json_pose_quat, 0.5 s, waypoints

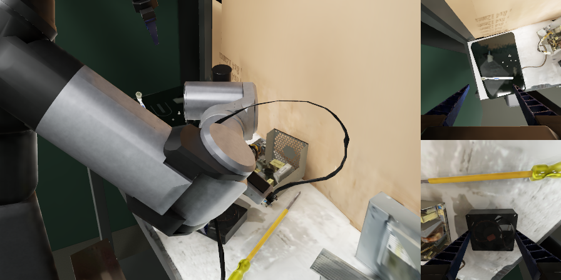R 334 -101 21, 6 -1 -100, -87 -50 -5, 89. L 372 352 244, 26 -4 -97, -16 -99 0, 102. Camera 9 -743 716, 35 74 -57, 90 -43 0
{"right": {"position": [0.334, -0.101, 0.021], "rotation": [0.013, -0.865, 0.500, -0.027], "gripper": 0.089}, "left": {"position": [0.372, 0.352, 0.244], "rotation": [0.010, 0.988, -0.081, 0.131], "gripper": 0.102}}

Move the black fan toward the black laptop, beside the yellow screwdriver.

{"right": {"position": [0.333, -0.100, 0.020], "rotation": [0.013, -0.866, 0.500, -0.026], "gripper": 0.103}, "left": {"gripper": 0.103}}
